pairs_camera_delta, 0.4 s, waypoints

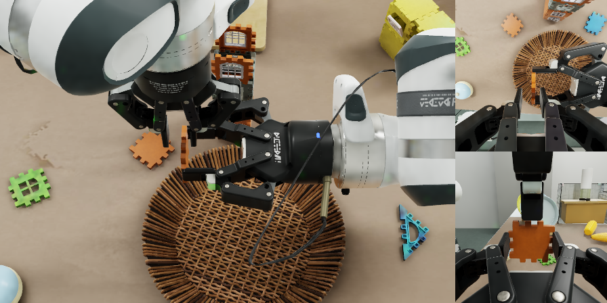R -43 2 788, -100 1 -1, -1 -86 51, 54. L -54 -19 752, 0 51 86, 100 -1 1, 28. Camera 867, 0 -51 -86

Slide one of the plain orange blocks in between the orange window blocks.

R: grip=-40 | L: position x=-2 y=+12 z=+17 rotation rx=+0.4 ry=+0.2 rz=-0.2 grip=+1
